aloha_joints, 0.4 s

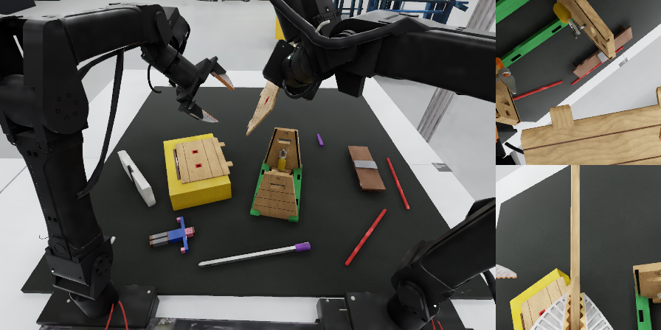R joints 47 79 78 -34 28 51, 333 -55 341, 85 19 -49, -8 -88 -48, 4. L joints -14 104 100 -62 41 -77, 378 81 260, 13 -70 -70, 78 -36 51, 90. Camera -208 -4 563, 76 3 -65, 4 -100 0
[-0.239, 1.814, 1.747, -1.084, 0.717, -1.351, 0.99, 0.826, 1.372, 1.369, -0.587, 0.496, 0.886, 0.04]

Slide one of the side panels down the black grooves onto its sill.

[-0.238, 1.818, 1.739, -1.091, 0.713, -1.349, 1.00, 0.701, 1.554, 1.743, -1.142, 0.260, 0.806, 0.00]
